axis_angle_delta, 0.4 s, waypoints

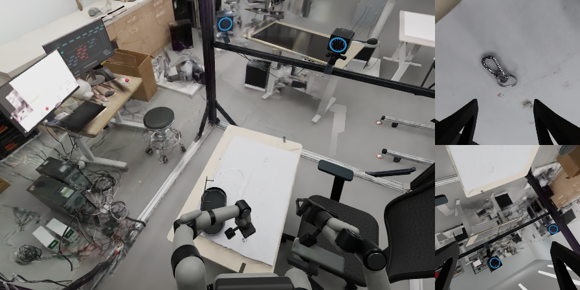R 282 -252 501, 79 12 -60, 23 85 47, 89. L 354 -55 78, 4 -8 -100, 89 46 0, 55. Camera -89 72 1293, 65 1 -76, -2 -100 -2

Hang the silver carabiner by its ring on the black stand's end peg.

left position: 0.3 -0.6 -5.7; rotation: 0.26 -0.55 -0.80 0.9; gripper: 5.5
